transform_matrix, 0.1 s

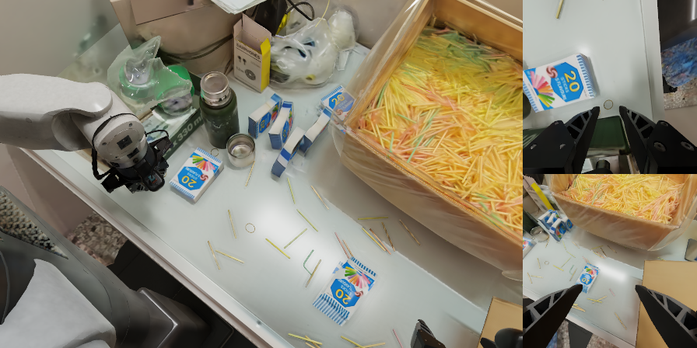R 244 -405 240, 51 22 -83, 35 -93 -4, 82. L 216 164 44, 0 0 -100, -98 22 0, 32. Camera 102 -204 776, 32 23 -92, 58 -82 0
right matrix: 0.787 0.354 0.506 0.244 0.277 -0.935 0.223 -0.405 0.551 -0.035 -0.834 0.240; gripper: 0.082
left matrix: -0.221 -0.975 0.001 0.216 -0.975 0.221 0.004 0.164 -0.004 0.000 -1.000 0.044; gripper: 0.032

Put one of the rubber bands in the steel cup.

left matrix: -0.223 -0.975 0.000 0.217 -0.975 0.223 0.004 0.164 -0.004 0.001 -1.000 0.040
